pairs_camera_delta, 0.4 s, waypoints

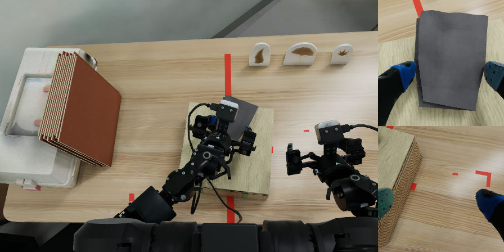R 295 40 795, -6 -43 90, 98 -19 -3, 94. L 108 -5 865, 35 -41 84, 92 30 -24, 83. Camera 928, -11 -37 -92

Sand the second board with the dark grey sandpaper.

R: position x=+1 y=+1 z=+0 rotation rx=-0.4 ry=+0.1 rz=-0.2 grip=+1 | L: position x=-2 y=-18 z=+26 rotation rx=-2.1 ry=-4.0 rz=-12.6 grip=-33
